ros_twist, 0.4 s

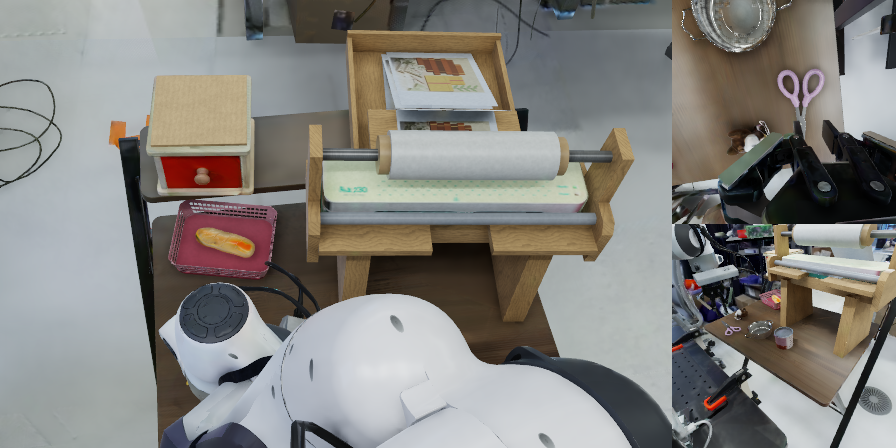R 477 260 83, 6 0 -100, -100 8 -6, 29. Camera 136 190 1093, 54 -7 -84, -4 -100 6

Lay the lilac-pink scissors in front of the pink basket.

twist: {linear: {x: -0.001, y: 0.002, z: -0.001}, angular: {x: 0.00, y: 0.00, z: 0.00}}
gripper: {position: 0.029}
